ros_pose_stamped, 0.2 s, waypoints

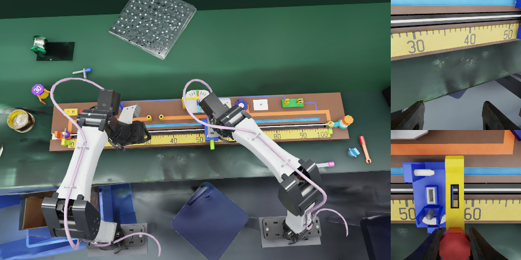R 350 -77 124, 20 0 -98, 0 -100 0, 21. L 319 193 171, 1 -44 -90, -3 -90 43, 46. Camera 81 24 1084, 27 -1 -96, -5 -100 0
right_pose: {position: {x: 0.3505, y: -0.0767, z: 0.1242}, orientation: {x: -0.995, y: 0.000, z: -0.100, w: 0.002}}
right_gripper: {position: 0.0214}
left_pose: {position: {x: 0.3192, y: 0.1934, z: 0.1708}, orientation: {x: 0.975, y: -0.011, z: 0.010, w: 0.223}}
left_gripper: {position: 0.0460}

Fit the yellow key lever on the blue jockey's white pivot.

right_pose: {position: {x: 0.3474, y: -0.0782, z: 0.1242}, orientation: {x: -0.996, y: 0.003, z: -0.093, w: -0.005}}
right_gripper: {position: 0.0000}
left_pose: {position: {x: 0.3192, y: 0.1934, z: 0.1708}, orientation: {x: 0.975, y: -0.012, z: 0.010, w: 0.223}}
left_gripper: {position: 0.0462}
